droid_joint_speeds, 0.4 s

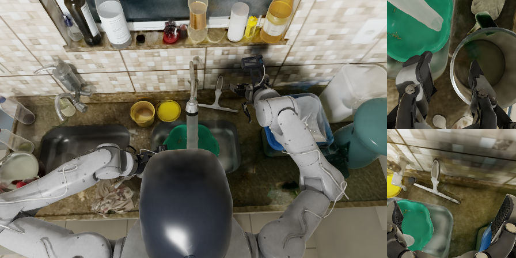R joints -17 -42 54 -109 -36 31 81, 556 -235 451, 80 15 -58, 17 -99 -1, 121. L joints -1 -20 1 -132 9 -21 -46, 289 95 259, 6 -60 -79, -99 -14 2, 43. Camera 31 -20 1247, 40 -2 -92, -4 -100 0

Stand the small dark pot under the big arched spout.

[0.00, 0.00, 0.00, 0.00, 0.00, 0.00, 0.00, 0.00, 0.22, -0.06, 0.15, 0.09, 0.37, 0.03, 0.24, 0.67]
